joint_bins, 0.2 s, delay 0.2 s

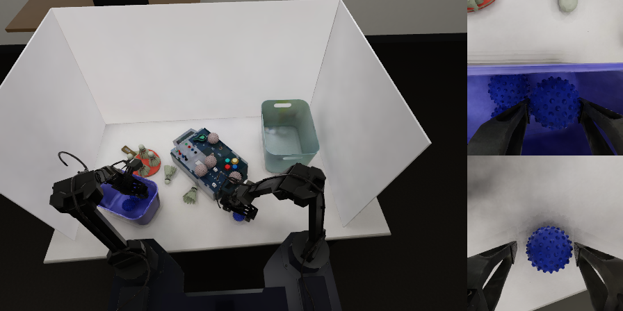R joints 49 16 44 -2 29 82, 191 -65 29, 1 1 -100, -51 -86 -2, 70. L joints 22 9 43 -22 44 59, 278 342 85, 3 -27 -96, -39 -89 23, 50. Camera -186 -22 1054, 55 -3 -83, -6 -100 0

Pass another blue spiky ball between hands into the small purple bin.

128 128 128 128 128 128 243 127 130 127 129 128 126 230
